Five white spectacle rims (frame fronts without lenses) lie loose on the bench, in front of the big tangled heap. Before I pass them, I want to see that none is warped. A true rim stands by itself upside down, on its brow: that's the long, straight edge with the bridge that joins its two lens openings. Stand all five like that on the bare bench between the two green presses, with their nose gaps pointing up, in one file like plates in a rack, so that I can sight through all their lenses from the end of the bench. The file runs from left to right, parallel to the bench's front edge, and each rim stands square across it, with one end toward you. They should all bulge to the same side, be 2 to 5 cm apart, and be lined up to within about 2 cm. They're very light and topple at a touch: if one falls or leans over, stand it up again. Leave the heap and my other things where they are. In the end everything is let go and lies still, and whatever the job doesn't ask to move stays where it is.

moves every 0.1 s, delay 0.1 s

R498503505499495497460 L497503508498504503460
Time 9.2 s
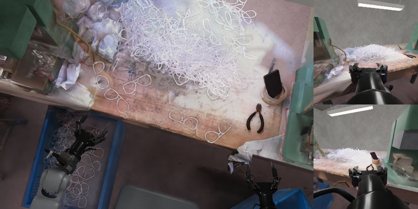C575 R614833283498526597600498502088e582845132 L453831330549526583586500450088e390827180

R496506511499490493460 L493505516495508506460
R496508515498487490460e546476500 L488504524493510510460
R494510515497486489478e551471502 L487504525493510511478e463456550
R490511514497485488490 L488503526492511512490e466447552
R489511514497485488500 L489506524490511513500
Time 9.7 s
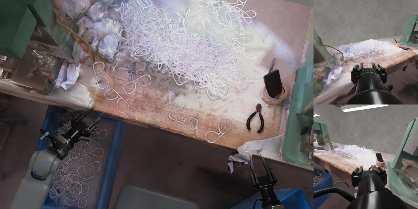C575 R611835289485529595597486520038e596838133 L451834338556539573578504438039e379818194

R487508515497485487500 L489504525490510513500
R487507515496485487500 L490503525491510513500
R485507514496485487500 L491503526491509513500e494451555
R485506513497486486500 L491505527490509513500e500451555
R484506512497486487500 L493508526490509513500
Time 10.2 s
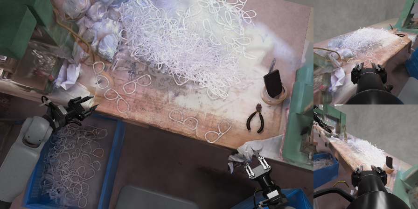C575 R603839298466540585581465548036e617825143 L448837350557566549561507421037e371792225

R483505512497485487500 L491508527490508514500
R484506513497485486500 L493510526490507514500
R484506512497486486500 L494510528490507515500
R484506512497486486500 L494513527490507515500
R483505512497486486500e526443535 L494512529490507515500
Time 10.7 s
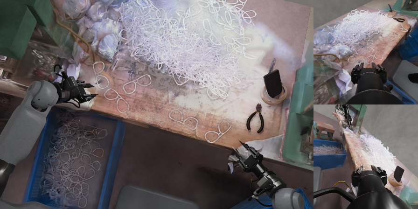C575 R593841305456554572555452568036e633809158 L447842362544586527546504411037e380771253

R485505511497486485500e514489537 L494514528490506516500
R485504511498486485500 L494514529491506516500
R480499515499486488500 L495514528491505516500e560477549
R479500514499486488500 L494515528492504516500e565484546
R479500515499486487500 L493512526494504515500
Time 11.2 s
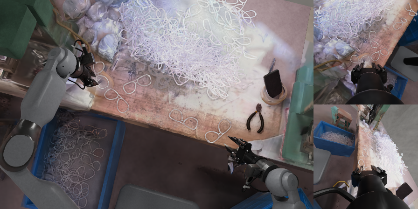C575 R583844310456569557521446581036e638808177 L446850375522597506534498406037e404757279

R478501514498486487500 L492512523495503514500
R478501513498486488500 L494507514497501508500
R479502513499486487500 L498503506
R479502513499486487500 L496500502
R477502512498486487500e495489545 Le506493500
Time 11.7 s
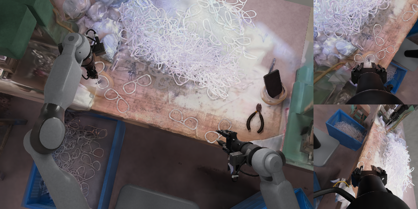C575 R572846316462581544487448585036e635816201 L445853382507600500531497405037e422757291

R478502512498486486500e496482544 Le507492500
R480503511498486485500 L497499501
R478503511499486486500
R477503511499486487500e489481541
R478503510498487486500e488474540
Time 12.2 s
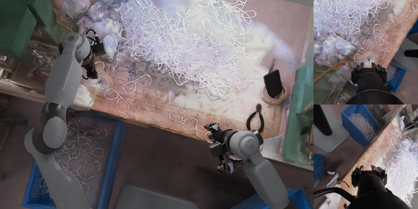C575 R560848321474591533454459579036e630810223 L444853382507600499531497405037e424756291

R479502510498487485500
R478502510499486485500 Le507493500
R478503509499486486500e483462536 Le507493500
R480502509499487485500e480458535 L497500500
R481502508499488485500
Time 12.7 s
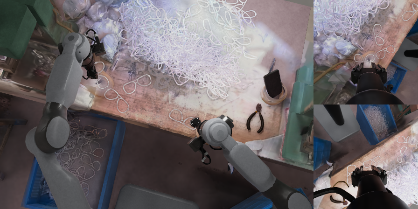C575 R548850325492596526428476565036e622796242 L444853382507600499531497405037e425754291

R487501505499492491500
R490501505500493493500e486475516
R490501505500493492500e484470516
R487500504500493491500 Le506494500
R491500503499495494500 Le507494500
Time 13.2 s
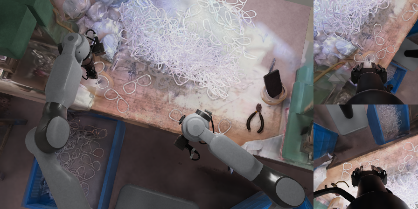C575 R541852327505597525416490554036e614782253 L444854382508600499531497405037e425754291

R492500503499495495500e486478510
R493500504500496495500e486472509
R493499504501496494500
R493501502500496494500
R494501502500496496500e486478507
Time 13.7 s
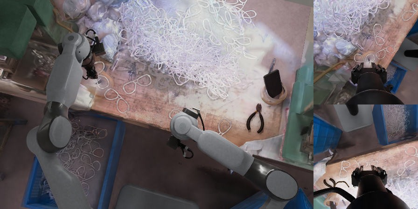C575 R537852328512596525412498548036e607774257 L444853382507600499531497405037e427753291

R496499502500498498500e491479503
R501497502 Le505496500
Le504496500
hold
R498500500
